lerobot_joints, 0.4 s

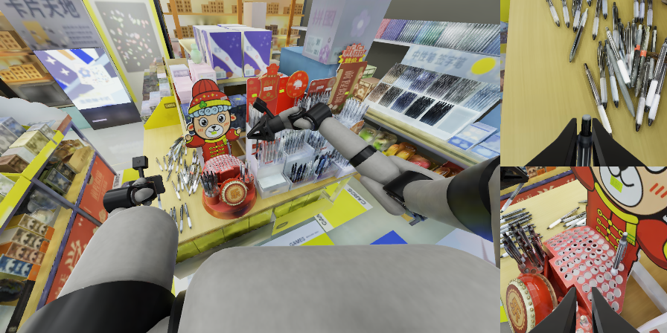R joints -34 25 -28 -102 16 36 -58, 579 46 332, 12 84 -53, 99 -15 -1, 10. L joints 23 27 34 -130 36 58 3, 476 426 174, 75 21 -63, 27 -96 1, 10. Torso joints 709. Base. Camera 64 63 676, 71 -3 -71, -2 -100 2
{"right_j1.pos": -33.6, "right_j2.pos": 25.3, "right_j3.pos": -28.3, "right_j4.pos": -101.9, "right_j5.pos": 15.6, "right_j6.pos": 36.0, "right_j7.pos": -57.8, "right_grip.pos": 11, "left_j1.pos": 23.3, "left_j2.pos": 26.8, "left_j3.pos": 33.6, "left_j4.pos": -129.6, "left_j5.pos": 35.6, "left_j6.pos": 57.9, "left_j7.pos": 2.8, "left_grip.pos": 11, "t1.pos": 708.9, "forward.pos": 0.0, "left.pos": 0.0, "turn_left.pos": 0.0}

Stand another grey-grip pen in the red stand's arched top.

{"right_j1.pos": -33.6, "right_j2.pos": 25.3, "right_j3.pos": -28.3, "right_j4.pos": -101.9, "right_j5.pos": 15.6, "right_j6.pos": 36.0, "right_j7.pos": -57.8, "right_grip.pos": 12, "left_j1.pos": 26.9, "left_j2.pos": 23.0, "left_j3.pos": 31.4, "left_j4.pos": -137.6, "left_j5.pos": 30.7, "left_j6.pos": 45.3, "left_j7.pos": -1.3, "left_grip.pos": 0, "t1.pos": 708.9, "forward.pos": 0.0, "left.pos": 0.0, "turn_left.pos": 0.0}
